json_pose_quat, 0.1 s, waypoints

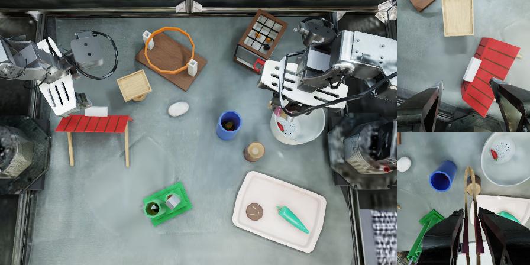R 55 -183 246, -2 13 -99, -29 -95 -12, 16. L 119 238 181, 10 -24 -97, -92 -38 0, 64. Camera -122 -7 845, 21 -2 -98, -1 -100 2
{"right": {"position": [0.055, -0.183, 0.246], "rotation": [0.063, -0.987, 0.147, 0.017], "gripper": 0.016}, "left": {"position": [0.119, 0.238, 0.181], "rotation": [0.074, 0.824, -0.551, 0.108], "gripper": 0.064}}

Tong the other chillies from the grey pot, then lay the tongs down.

{"right": {"position": [0.053, -0.243, 0.210], "rotation": [0.019, -0.996, -0.061, -0.067], "gripper": 0.000}, "left": {"position": [0.118, 0.238, 0.182], "rotation": [0.072, 0.826, -0.550, 0.105], "gripper": 0.065}}
